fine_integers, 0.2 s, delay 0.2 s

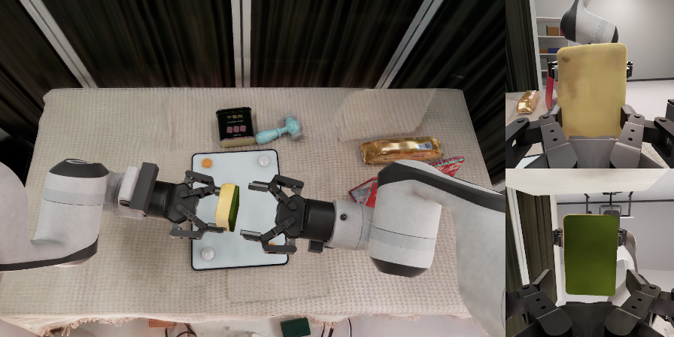R 448 68 206, 1 100 0, -100 1 0, 85. L 448 117 170, -1 -100 0, -100 1 0, 59. Camera 260 47 847, 39 4 -92, 15 -99 3
44781,6814,20607,-12090,12142,12008,8475,44773,11670,16973,12048,-12125,12042,5903

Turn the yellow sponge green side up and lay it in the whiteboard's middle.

44922,10001,20343,-12083,12179,11993,8471,44790,11719,16958,12092,-12131,12024,1916
